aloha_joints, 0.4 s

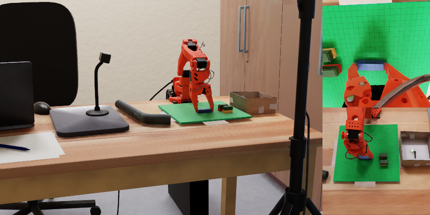R joints 4 19 1 71 96, 220 -12 13, -1 0 -100, -2 -100 0, 46. Camera 1508 -502 352, -94 25 -24, 26 97 0
[0.078, 0.325, 0.012, 1.242, 1.678, 0.40]

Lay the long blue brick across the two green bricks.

[-0.055, 0.271, -0.140, 1.436, 1.028, 0.35]
